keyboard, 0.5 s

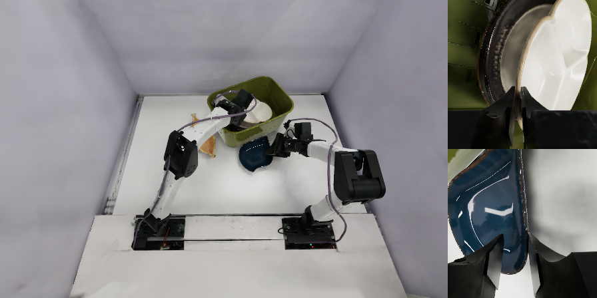R 229 815 446, -52 72 45, 82 57 4, 30. L 75 730 589, 0 76 65, 55 -54 64, 6. Camera 854, 0 87 49, 100 0 0

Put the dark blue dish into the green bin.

R> x1 L> d1 r1 x6
